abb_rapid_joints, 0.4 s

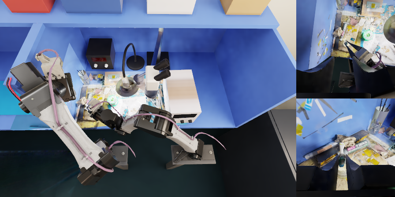R joints 72 136 74 61 17 0, 237 337 63, 57 82 -3, 82 -57 1, 15. L joints 41 62 86 -74 21 24, 201 342 296, 69 12 -71, 17 -99 0, 40. Camera -117 33 852, 46 -3 -89, -2 -100 2
T_ROB_R: MoveAbsJ [71.7,135.7,73.6,60.5,16.5,-0.2], vmax, fine, tool0;
T_ROB_R: g_MoveTo 14.6;
T_ROB_L: MoveAbsJ [40.9,62.5,86.4,-74.1,21.2,23.7], vmax, fine, tool0;
T_ROB_L: g_MoveTo 39.5;

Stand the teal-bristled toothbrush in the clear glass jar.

T_ROB_R: MoveAbsJ [71.7,135.7,73.3,60.8,16.5,-0.2], vmax, fine, tool0;
T_ROB_R: g_MoveTo 42.4;
